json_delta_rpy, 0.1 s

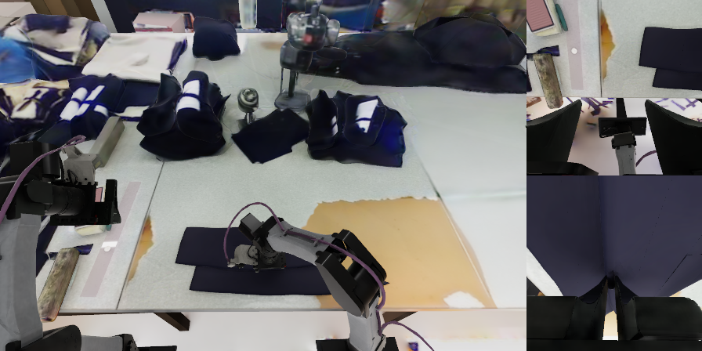R 255 -105 24, 1 -1 -100, 100 3 1, 9. L 275 348 327, 51 -1 -86, -2 -100 0, 87. Camera -60 -41 883, 63 -2 -77, -3 -100 0

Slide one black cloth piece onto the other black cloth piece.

{"right": {"position": {"x": 0.2, "y": 0.1, "z": 5.0}, "rotation": {"roll": -0.1, "pitch": 0.1, "yaw": 0.0}, "grip": 0.00}}
